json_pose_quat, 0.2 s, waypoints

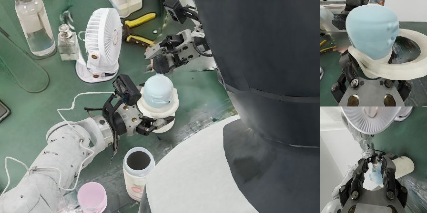R 505 -39 162, 16 91 -37, -7 -36 -93, 45. L 435 -33 78, 17 -98 -11, -98 -18 2, 87. Camera -129 202 1080, 48 -20 -86, -38 -92 0
{"right": {"position": [0.505, -0.039, 0.162], "rotation": [0.559, -0.825, 0.073, -0.049], "gripper": 0.045}, "left": {"position": [0.435, -0.033, 0.078], "rotation": [0.432, 0.575, -0.475, 0.507], "gripper": 0.087}}

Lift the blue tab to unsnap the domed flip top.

{"right": {"position": [0.505, -0.041, 0.160], "rotation": [0.556, -0.827, 0.073, -0.049]}, "left": {"gripper": 0.046}}
